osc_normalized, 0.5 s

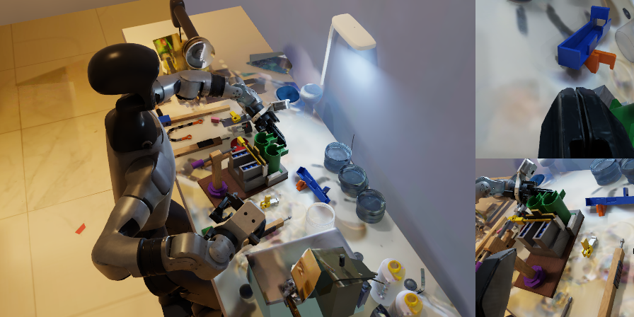R 166 -248 241, 66 69 -31, 53 -71 -46, 72. L 388 51 61, 36 -83 -43, -54 -56 62, 0. Camera -43 -771 1028, 22 63 -75, 94 -33 0

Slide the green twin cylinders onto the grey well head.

[0.000, 0.000, 0.000, 0.000, 0.000, 0.000, -0.76, -0.008, 0.000, -0.008, -0.026, 0.019, 0.001, 1.00]
